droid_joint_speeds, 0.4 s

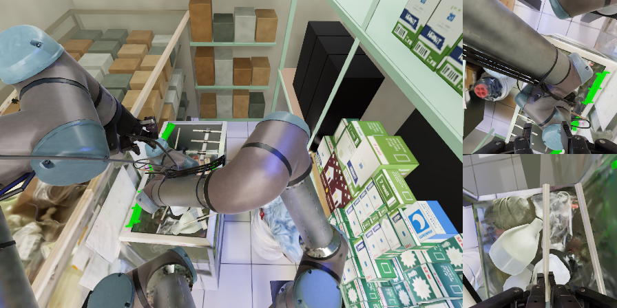R joints -30 -122 -98 -50 91 74, 429 210 16, 0 0 -100, 24 97 0, 6. L joints -61 -47 -99 -108 73 11, 279 172 483, 37 -13 -92, -24 94 -24, 36. Camera -110 -31 894, 66 -2 -75, -2 -100 1

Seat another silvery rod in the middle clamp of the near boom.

[0.00, 0.05, 0.02, -0.07, 0.00, 0.00, 1.00, 0.00, 0.00, 0.00, 0.00, 0.00, 0.00, 0.59]
